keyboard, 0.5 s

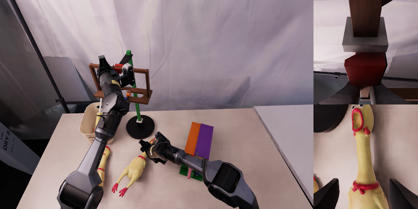R -57 795 425, -33 86 40, 73 50 -46, 59. L -208 351 548, -38 0 93, 1 100 0, 12. Camera 894, -1 71 70, 100 2 0

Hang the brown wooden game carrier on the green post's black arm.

R> a14 f23 w8 q1 l1 x11 L> r1 e1 z22
